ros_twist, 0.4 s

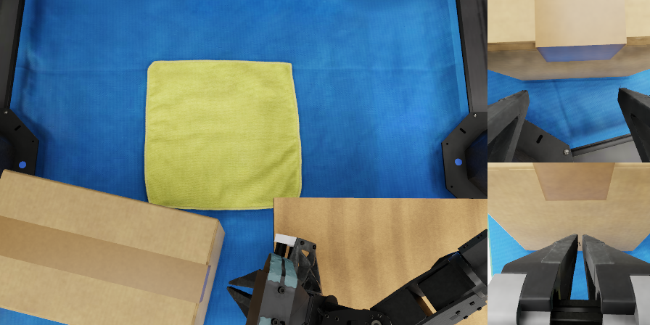R -207 2 20, 18 75 -64, 97 -22 1, 2. L -123 366 23, -14 -59 -79, -97 23 0, 67. Camera -179 -4 625, 23 0 -97, 1 -100 0

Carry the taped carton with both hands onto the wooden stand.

right_twist: {linear: {x: 0.021, y: 0.058, z: 0.004}, angular: {x: 0.00, y: 0.00, z: 0.00}}
right_gripper: {position: 0.001}
left_twist: {linear: {x: -0.015, y: -0.050, z: 0.005}, angular: {x: 0.00, y: 0.00, z: 0.00}}
left_gripper: {position: 0.067}
